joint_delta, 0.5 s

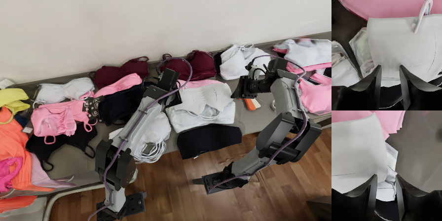R joints -34 105 89 -56 -30 -18, 358 -401 138, 51 26 -82, -9 -93 -36, 30. L joints -39 119 108 -43 2 -39, 388 -98 147, 44 -40 -81, -10 -91 39, 29. Camera 51 31 802, 42 -10 -90, -22 -97 0

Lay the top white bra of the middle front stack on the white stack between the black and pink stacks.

R496501504493511503501 L506512499494498511501
